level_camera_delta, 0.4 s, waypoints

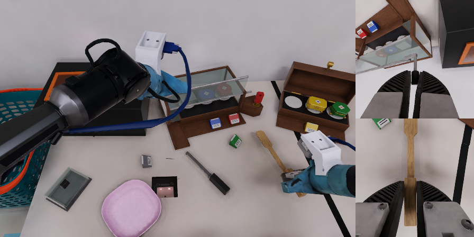R 292 551 259, -15 87 47, 96 2 28, 18. L -39 396 429, 18 71 69, -97 0 25, 12. Camera 752, 0 77 63, 100 0 0

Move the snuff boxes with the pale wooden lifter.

R431488594503499499482 L500500500500500500488
